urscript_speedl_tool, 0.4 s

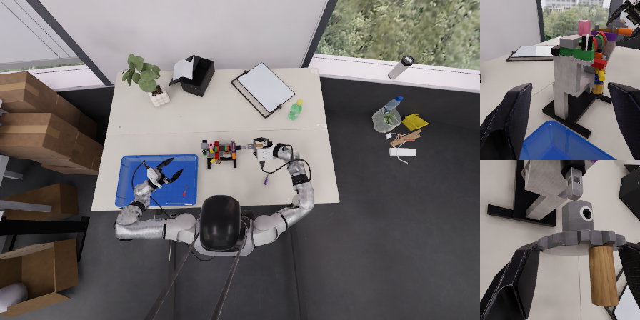R 81 879 339, -73 55 41, -2 -61 79, 59. L -255 855 245, 74 6 67, 67 2 -74, 59. Camera 1053, 1 95 30, 100 -1 0

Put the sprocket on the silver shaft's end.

speedl(in_tool([0.005, -0.002, 0.005, 0.00, -0.01, -0.01]), a=5) # right
rq_move(117) # right
speedl(in_tool([0.000, 0.000, 0.000, 0.00, 0.00, 0.00]), a=5) # left
rq_move(71) # left
